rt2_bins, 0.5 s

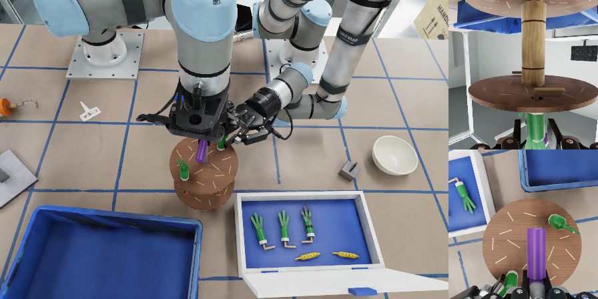R 558 8 303, 0 0 -100, -18 -98 0, 15. L 517 50 237, 70 -71 2, 71 70 1, 30. Camera 878 10 813, -50 6 -86, 2 100 6

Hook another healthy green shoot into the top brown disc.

0 128 128 128 128 128 128 255 116 140 129 121 137 129 168
